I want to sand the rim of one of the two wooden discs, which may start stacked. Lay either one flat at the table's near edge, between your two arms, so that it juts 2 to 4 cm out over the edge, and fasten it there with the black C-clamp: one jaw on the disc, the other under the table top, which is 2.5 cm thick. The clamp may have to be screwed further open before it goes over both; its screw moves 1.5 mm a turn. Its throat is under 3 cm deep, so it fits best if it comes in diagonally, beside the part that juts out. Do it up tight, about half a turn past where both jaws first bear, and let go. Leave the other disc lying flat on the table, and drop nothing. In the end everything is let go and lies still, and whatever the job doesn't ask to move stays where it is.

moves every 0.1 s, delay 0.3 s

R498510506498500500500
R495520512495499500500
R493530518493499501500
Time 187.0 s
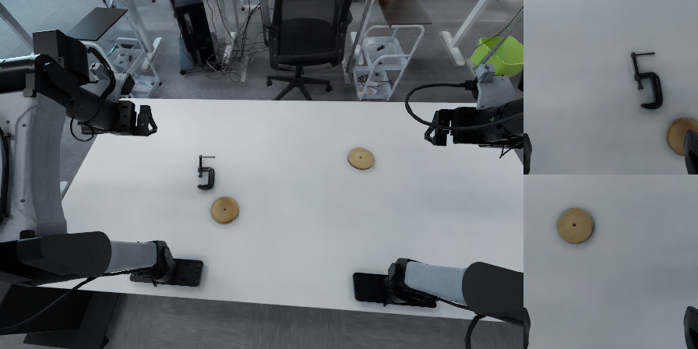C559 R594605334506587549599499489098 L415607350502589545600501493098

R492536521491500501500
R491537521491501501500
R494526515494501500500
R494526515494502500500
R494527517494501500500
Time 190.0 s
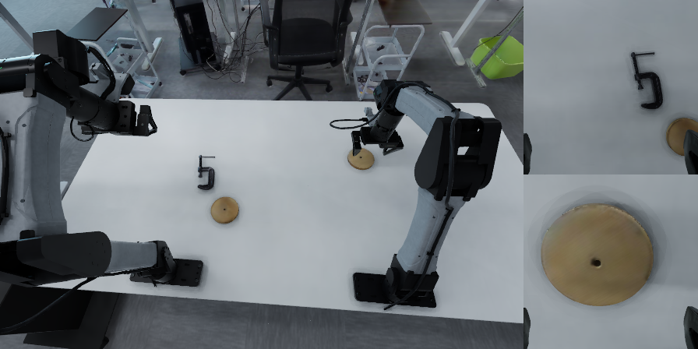C559 R580668368499600499600501499098 L415607350502589545600501493098

R496500508
R497497507
R497496507
R496496507
R496497506
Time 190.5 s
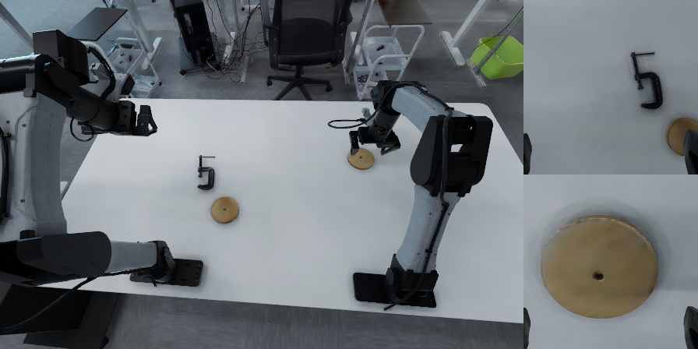C559 R579670370499600497600501498098 L415607350502589545600501493098

R497498505
R499500503
hold
hold
hold
hold
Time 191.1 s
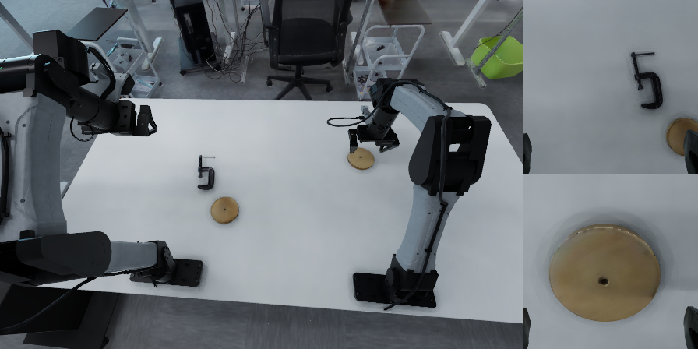C559 R578670372499600499600501498098 L415607350502589545600501493098

R499506498
R499512497
R499518495
R498522492
R498522491497499500500
R498517492497499500500
R499516491497499500500
R500516493
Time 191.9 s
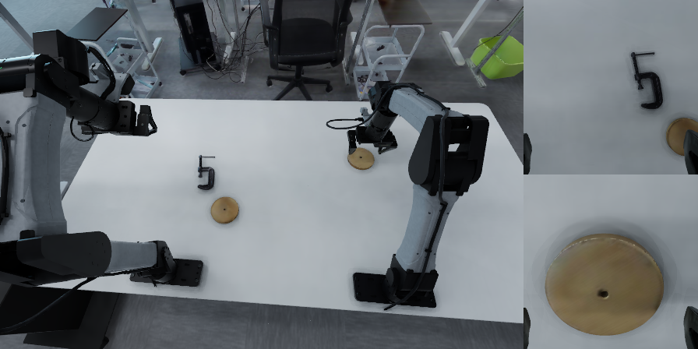C559 R578673373499600501600501498098 L415607350502589545600501493098

R500517492
R499517492497500500500
R499515491497500500500
R500513493497500500500
R500512495
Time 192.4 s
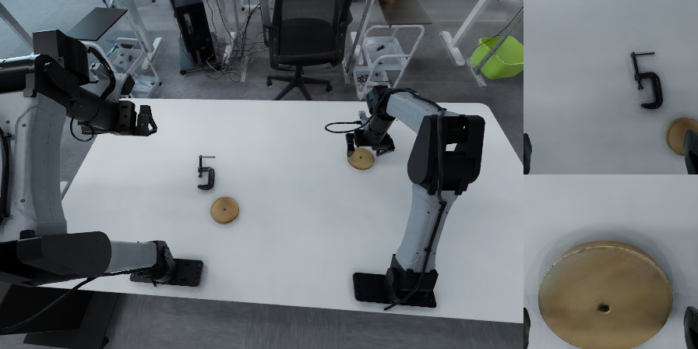C559 R578676373499600501600501498098 L415607350502589545600501493098

R500511496
R499508496
R499504497
R500503498
R500503498
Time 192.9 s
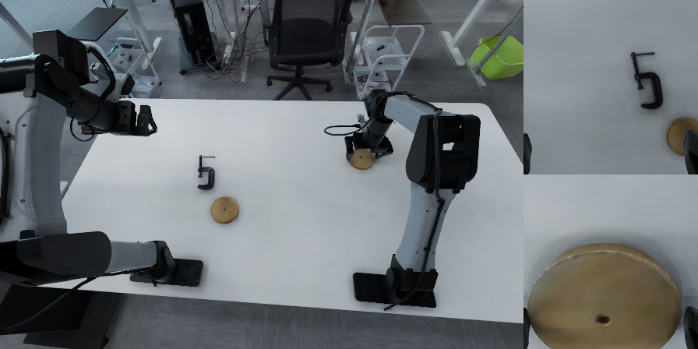C559 R578680372499600498600501498098 L415607350502589545600501493098

R500503498
R499503498
R499503497
R500503496
R500503496
R500501498
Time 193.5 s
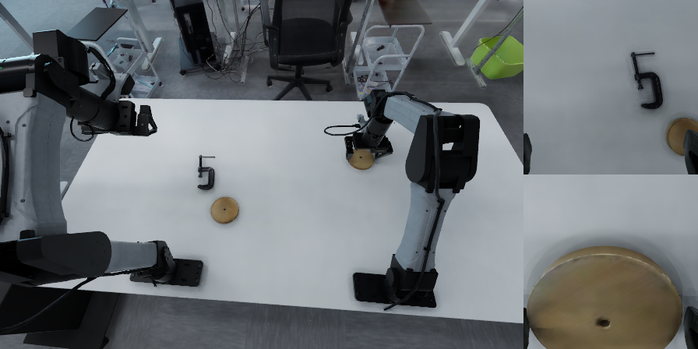C559 R578680372499600499600501498098 L415607350502589545600501493098

hold
hold
hold
R500499500500499500477
R500499500500499500477
R500499500500500500486
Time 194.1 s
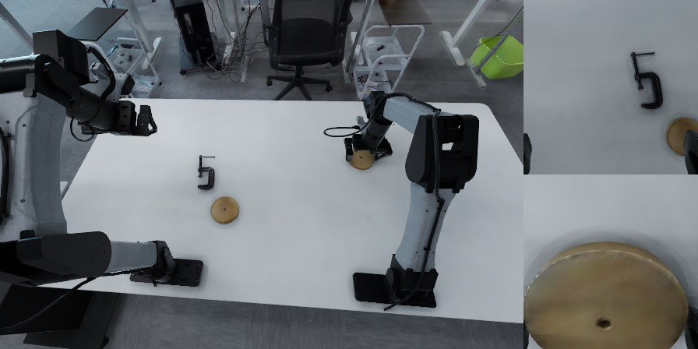C559 R578681371499600498600501498098 L415607350502589545600501493098

R500499500500500500486
R500499500500500500486
R500488500 L504509502499499500500
R500477500 L509519503498499500500
R494471495501497500490 L514530504496497500500
R487467495505495500490 L516534503496496500500
R483465492507493500490 L515532503496494500500
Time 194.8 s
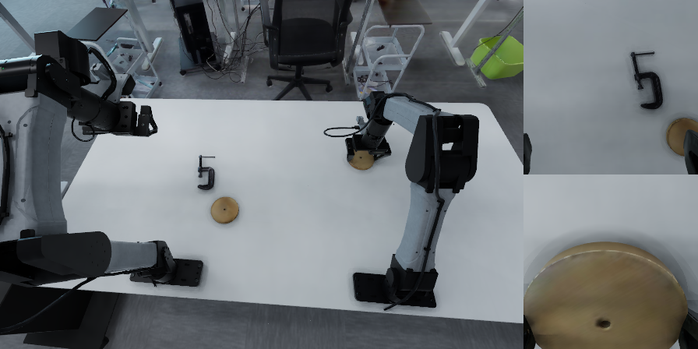C559 R578680370499600496600501498090 L416609350503590544600501492098

R479469482506490500490 L514533502496493500500
R476478474504488500490 L514534503496493500500
R476485472503487500490 L513534503496493500500
R475488472503487500490 L513534504496493500500
R475488472504487500490 L514536505495493500500
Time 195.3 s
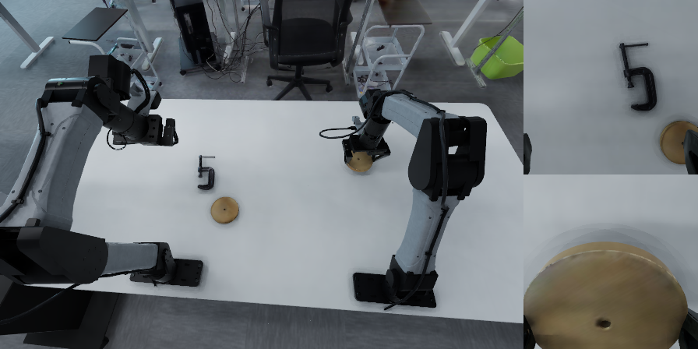C559 R572674363500600495600501505090 L423624353503592538600500493098

R474488471504487500490 L514539505494493500500
R483488482504491501490 L509527502496494501500
R483489482504491501490 L509526502496494501500
R481491479504490501490 L511528504497494501500
R474491471503488501490 L514537505495495501500
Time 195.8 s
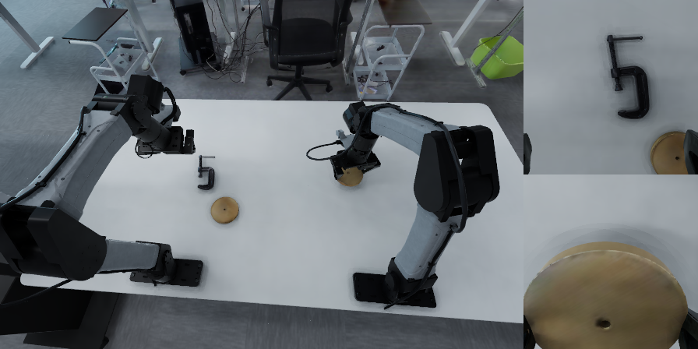C559 R560673350500600494598501522090 L430638354502595533600499497098

R481490482504491501490 L509528502495495501500
R482491482504491501490 L509527502496495501500
R480493479504491501490 L511529504497495501500
R474493471503488501490 L514537504495495501500
R481492482504492501490 L509529501495495501500
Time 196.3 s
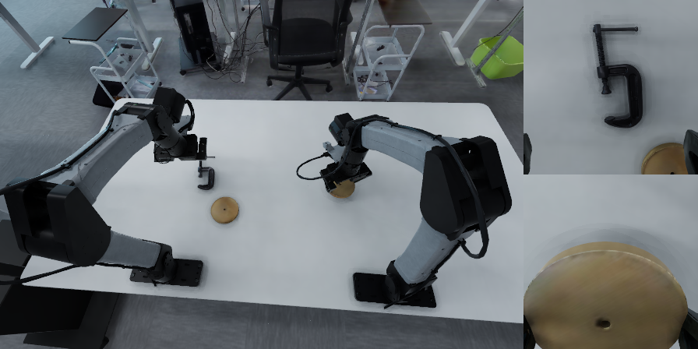C559 R552672340501600495594501534090 L435649356500596528600499501098

R482492482504493501490 L503516499497496501500
R480493479503493502490 L499505499500497501500
R474493471503491501490 L499503500
R482493481503495502490 L499502500
R482493481503495502490 L499502500
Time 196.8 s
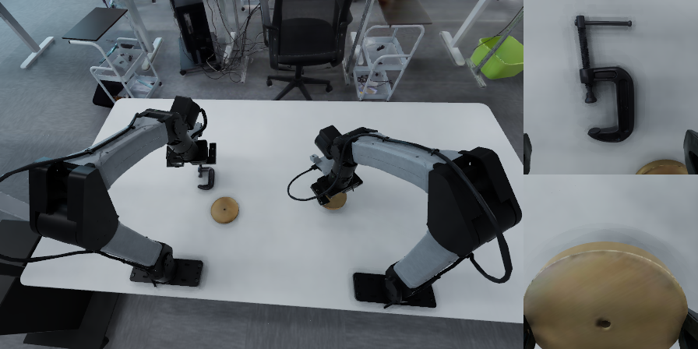C559 R543672329502600495588501548090 L439658357500597523600499504098

R479494478503494502490
R473494471503491502490
R481494481503495502490
R482494482502496502490
R479495478502494502490
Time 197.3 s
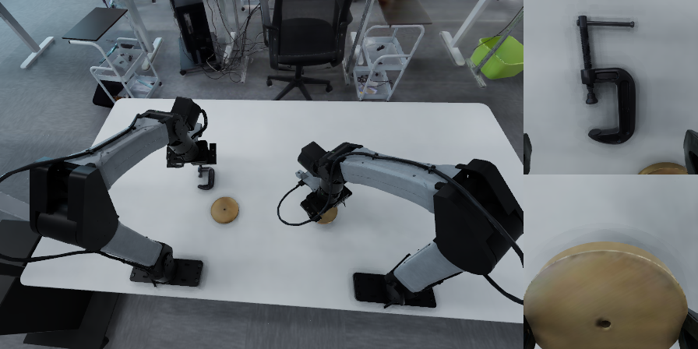C559 R534672318503600496580500561090 L439659357499597524600500505098

R473495471502491502490
R481495480502495503490
R481494481502496503490
R478494477502495503490
R472494470502492503490
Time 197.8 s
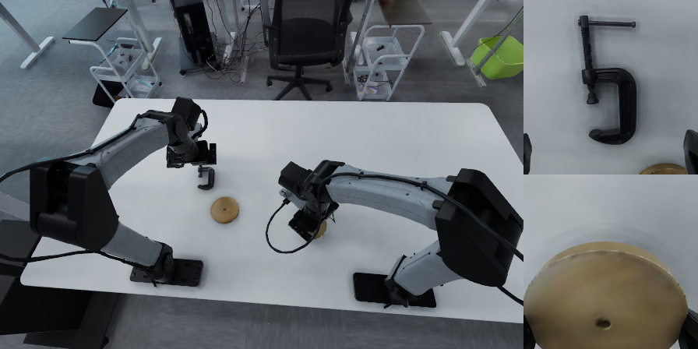C559 R525672307504600497570500571090 L439659357498597524600500506098

R480494481502495503490
R479494482502496503490
R474495479501494503490
R467495473501492503490
R473494484501495503490
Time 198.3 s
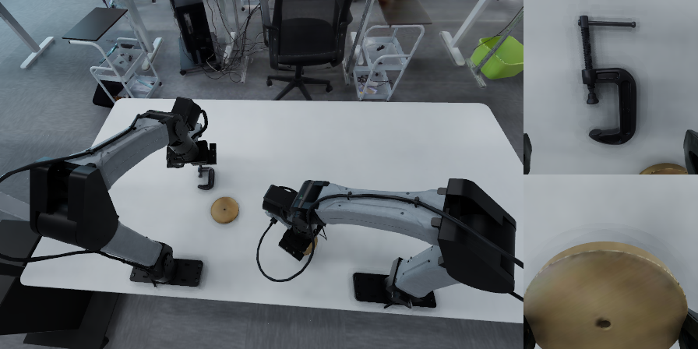C559 R518672297504600497561500579090 L439659357498597524600500506098

R472494483501496503490
R469494479501494504490
R464494472501491503490
R474494482501495503490
R473494482501495503490
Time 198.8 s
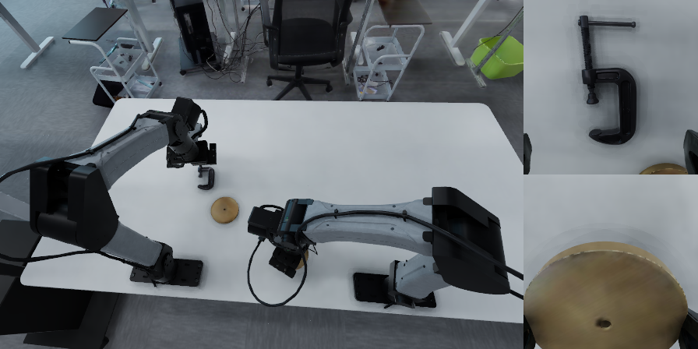C559 R509672287504600498551499586090 L439659357498597524600500506098

R471495478500494503490
R466495473500492503490
R474495480500495502490
R478494484500496502490
R479494486500497502490
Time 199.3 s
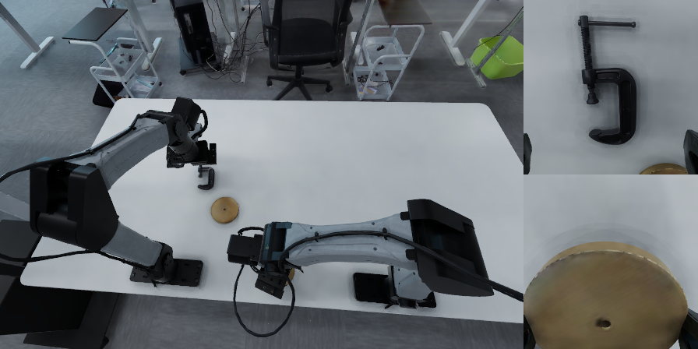C559 R499672276503600499539500592090 L439659357498597524600500506098

R479494486500496502490
R481495488500497502490
R484495490500498502490
R485495492500498502490
R486495493
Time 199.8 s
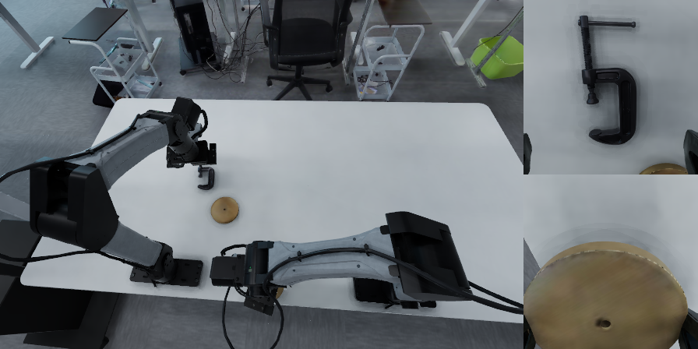C559 R493673268503600499531500595090 L439659357498597524600500506098

R487494493500499502490
R487494493500499502490
R487494493500499502490
R488495496
R490495498
